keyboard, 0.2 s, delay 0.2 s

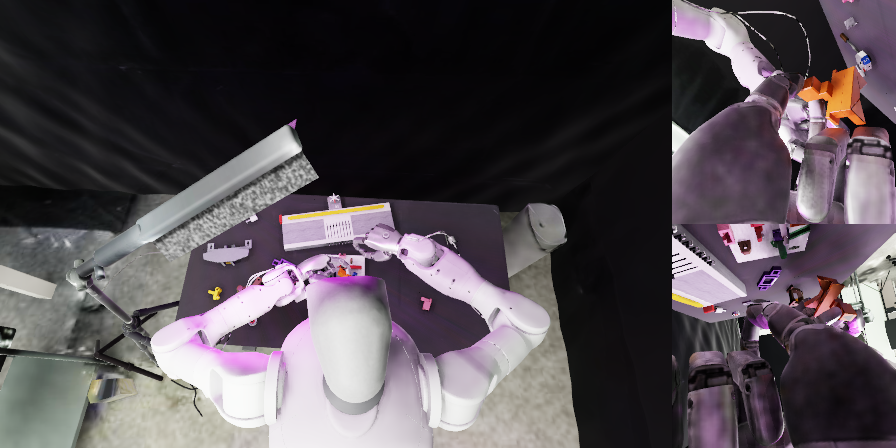R 67 1147 409, -54 84 4, 53 37 -76, 0, tips -36 -93 190, -39 -97 191, -26 -79 97, -5 -80 91, 14 -85 82. L 29 1136 315, 89 29 -34, 28 23 93, 15, tips -39 90 190, -40 115 191, -22 83 95, -3 85 90, 15 90 78. Camera 1301, -1 91 40, 100 1 0

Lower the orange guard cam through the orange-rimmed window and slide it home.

R> a2 r19 s12 i6 q4 l2 L> x15
